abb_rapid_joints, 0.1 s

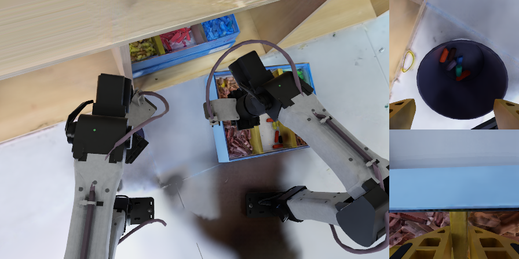R joints 29 95 67 -61 -3 -70, 253 -77 91, -1 7 -100, 99 16 0, 12. L joints -5 67 54 -71 1 35, 194 214 137, 11 -1 -99, -64 -77 -6, 70. Camera 129 157 794, 11 -18 -98, -2 -98 18
T_ROB_R: MoveAbsJ [28.7,95.4,67.4,-60.7,-3.3,-69.9], vmax, fine, tool0;
T_ROB_R: g_MoveTo 12.1;
T_ROB_L: MoveAbsJ [-5.1,66.8,54.0,-71.1,0.6,35.3], vmax, fine, tool0;
T_ROB_L: g_MoveTo 69.6;

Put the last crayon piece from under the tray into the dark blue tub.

T_ROB_R: MoveAbsJ [31.5,98.5,63.8,-56.8,2.6,-67.2], vmax, fine, tool0;
T_ROB_R: g_MoveTo 0.0;
T_ROB_L: MoveAbsJ [-5.3,67.1,56.0,-71.2,0.3,35.2], vmax, fine, tool0;
T_ROB_L: g_MoveTo 70.1;
